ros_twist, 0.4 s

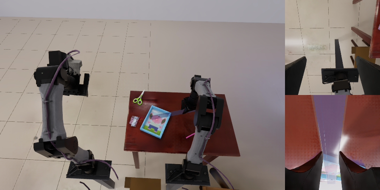R 354 -265 50, -8 2 -100, -96 -27 7, 28. L 271 301 320, 48 1 -88, -2 -100 -2, 87. Camera -169 -35 974, 56 3 -83, 5 -100 -1

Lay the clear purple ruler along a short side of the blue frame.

right_twist: {linear: {x: -0.010, y: -0.029, z: 0.000}, angular: {x: -0.01, y: -0.01, z: -0.66}}
right_gripper: {position: 0.016}
left_twist: {linear: {x: 0.000, y: 0.000, z: 0.000}, angular: {x: 0.00, y: 0.00, z: 0.00}}
left_gripper: {position: 0.087}
